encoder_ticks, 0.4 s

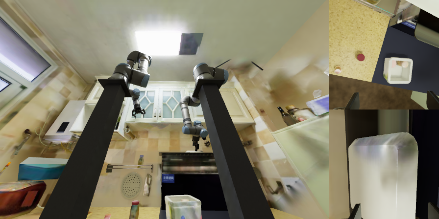R joints -79 -171 -107 57 82 96, 655 -354 524, 76 0 -65, -65 0 -76, 87. L joints -67 -100 -131 -37 69 3, 484 259 809, 17 -32 -93, 30 -89 36, 88. Camera -459 -25 305, 83 1 55, 0 -100 0
1148,104,834,2694,2979,3146,87,1282,913,555,1630,2833,2081,88

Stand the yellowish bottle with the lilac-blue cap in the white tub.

1148,104,834,2694,2979,3146,88,1329,666,450,1842,2761,2032,88
